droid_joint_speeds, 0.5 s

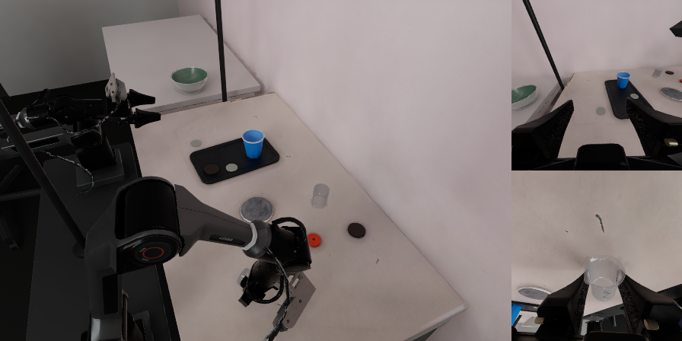R joints -8 106 -60 16 62 42, 278 -274 28, -20 30 -93, -85 -53 1, 44. L joints -2 -1 1 5 17 -7, 184 294 165, 97 0 -26, 0 -100 0, 94. Camera 142 -600 702, 29 67 -69, 92 -39 0

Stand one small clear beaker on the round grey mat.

[0.13, -0.30, 0.07, -0.16, -0.33, -0.08, 0.68, 0.00, 0.00, 0.00, 0.00, 0.00, 0.00, 0.00]
